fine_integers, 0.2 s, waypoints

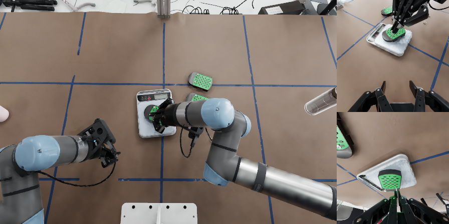R 427 28 83, 23 61 -76, -93 36 0, 6. L 319 175 55, 21 -31 -93, -82 -57 0, 71. Camera 192 -21 786, 33 -1 -94, 0 -100 1
42693,2775,8270,-14222,20653,5231,638,31926,17463,5545,25891,-13570,5042,7126

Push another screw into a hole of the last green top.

42694,2877,7864,-14156,20669,5363,0,31931,17476,5535,25893,-13470,5085,7123
